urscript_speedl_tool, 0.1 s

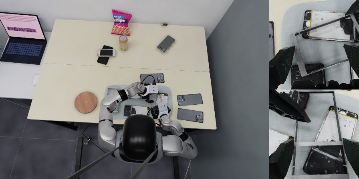R 158 966 237, -19 65 73, 97 0 25, 76. L 130 955 312, 65 76 -2, -5 2 -100, 81. Camera 1009, 1 94 34, 100 -1 0

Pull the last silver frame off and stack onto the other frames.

speedl(in_tool([0.017, -0.024, 0.020, 0.55, -0.03, -0.43]), a=5) # right
rq_move(65) # right
speedl(in_tool([-0.057, 0.023, -0.052, -0.02, -0.10, 0.03]), a=5) # left
rq_move(0) # left
